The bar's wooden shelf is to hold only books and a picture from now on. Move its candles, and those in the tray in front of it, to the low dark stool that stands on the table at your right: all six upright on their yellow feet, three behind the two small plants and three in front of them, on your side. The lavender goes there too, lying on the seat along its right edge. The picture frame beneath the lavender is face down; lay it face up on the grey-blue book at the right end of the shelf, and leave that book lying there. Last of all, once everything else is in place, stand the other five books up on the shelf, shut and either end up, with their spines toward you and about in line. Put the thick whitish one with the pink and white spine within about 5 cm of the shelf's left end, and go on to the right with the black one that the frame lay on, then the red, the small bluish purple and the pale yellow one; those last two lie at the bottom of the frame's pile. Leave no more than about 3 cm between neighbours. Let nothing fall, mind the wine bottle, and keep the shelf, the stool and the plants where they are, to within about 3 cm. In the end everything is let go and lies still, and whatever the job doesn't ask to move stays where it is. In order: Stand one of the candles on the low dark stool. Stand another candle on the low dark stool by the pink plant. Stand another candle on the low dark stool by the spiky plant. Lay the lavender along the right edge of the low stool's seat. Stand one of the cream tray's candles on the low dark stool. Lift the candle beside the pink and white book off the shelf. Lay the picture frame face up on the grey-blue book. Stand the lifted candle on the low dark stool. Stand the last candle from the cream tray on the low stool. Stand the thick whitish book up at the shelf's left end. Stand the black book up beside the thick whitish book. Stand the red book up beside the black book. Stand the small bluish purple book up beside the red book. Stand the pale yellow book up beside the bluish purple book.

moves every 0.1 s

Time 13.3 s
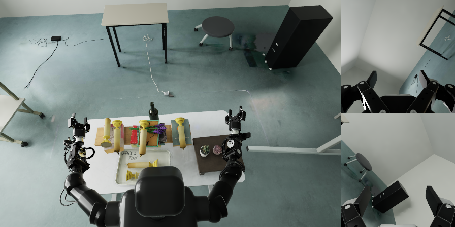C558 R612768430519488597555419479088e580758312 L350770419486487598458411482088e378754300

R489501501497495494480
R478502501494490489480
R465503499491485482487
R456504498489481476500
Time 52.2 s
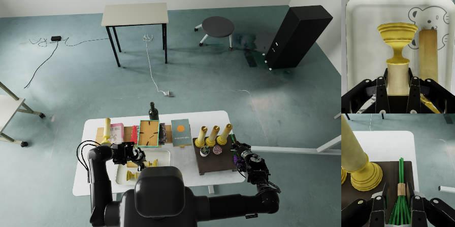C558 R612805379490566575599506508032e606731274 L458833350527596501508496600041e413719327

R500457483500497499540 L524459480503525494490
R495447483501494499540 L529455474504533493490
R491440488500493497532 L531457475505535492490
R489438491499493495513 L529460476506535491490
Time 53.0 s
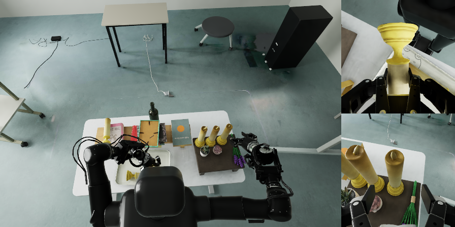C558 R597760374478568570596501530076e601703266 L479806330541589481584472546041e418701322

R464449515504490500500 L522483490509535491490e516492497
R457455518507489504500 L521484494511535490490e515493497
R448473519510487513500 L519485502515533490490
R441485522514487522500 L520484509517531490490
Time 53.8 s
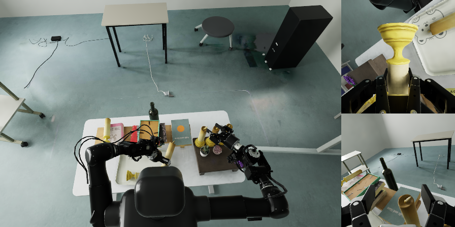C558 R555745377433516572573532561076e605715269 L496794340549587494572456447041e420699322

R471536449499498519500 L540485528530516488490
R471532450498499515500 L546485528531513488490
R472518463499499511500 L549484521529510489490e516509505
R473512473499499510500 L549483516527507491490e520511506
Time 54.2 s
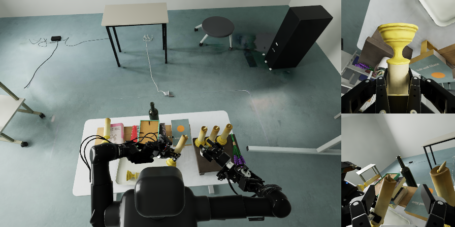C558 R544755359430502571564546562076e604711269 L514787353563575523556478420041e424701323

R480505486500500507500 L541483509522504493490
R485503494499501505500 L533484502517503494490
R493500498 L522486497512502496490
R497499499 L513488494508501498490
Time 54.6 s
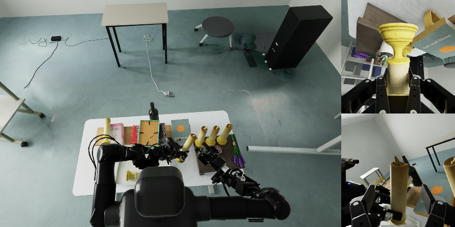C558 R539757356430499572562550561076e605716268 L524781355568564537553493415041e431702323

L507493495504501499490e501502501
L504497497e498504502
hold
hold
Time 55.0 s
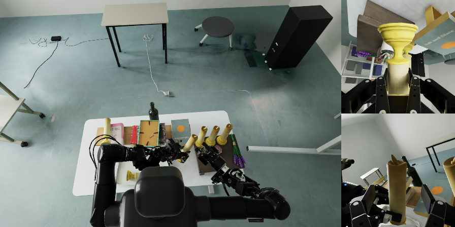C558 R539757356430499572562550561076e605717268 L526780354569562538552495415041e431702323

hold
R492501506502500498500
R483501512503501495500
R480496518503501498500
R479494521
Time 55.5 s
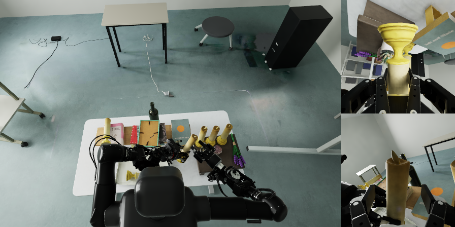C558 R533758361431502572565545561076e606726267 L526780354569562538552495415041e431702323

R485493518502500502500
R489494513502500502500
R495497507501500501460
R499498503501501501460
